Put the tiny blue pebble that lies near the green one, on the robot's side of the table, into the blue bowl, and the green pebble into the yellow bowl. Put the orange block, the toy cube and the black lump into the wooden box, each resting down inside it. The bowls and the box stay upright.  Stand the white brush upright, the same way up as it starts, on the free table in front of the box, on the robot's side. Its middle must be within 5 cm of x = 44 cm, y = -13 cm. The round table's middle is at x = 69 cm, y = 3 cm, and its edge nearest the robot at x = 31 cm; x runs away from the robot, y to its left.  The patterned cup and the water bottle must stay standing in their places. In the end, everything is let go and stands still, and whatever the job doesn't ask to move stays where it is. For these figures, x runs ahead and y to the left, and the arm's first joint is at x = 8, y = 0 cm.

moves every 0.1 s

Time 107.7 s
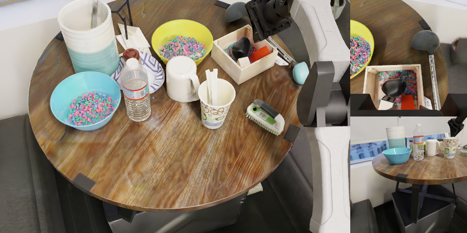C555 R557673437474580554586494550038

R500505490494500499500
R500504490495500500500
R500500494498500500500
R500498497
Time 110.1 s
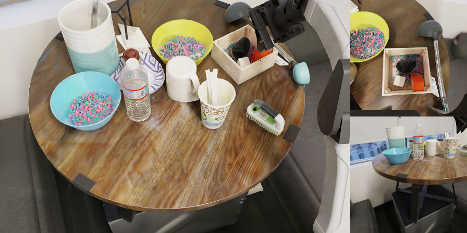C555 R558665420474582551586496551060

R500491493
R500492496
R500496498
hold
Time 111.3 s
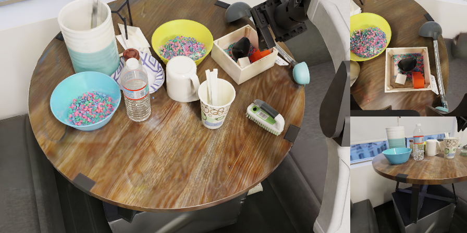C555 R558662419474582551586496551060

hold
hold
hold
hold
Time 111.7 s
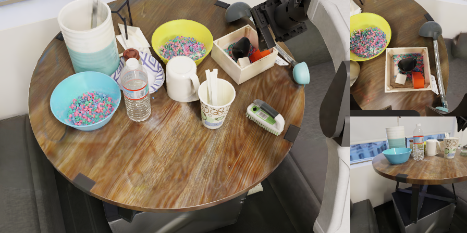C555 R558662419474582551586496551060

hold
hold
hold
hold
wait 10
done
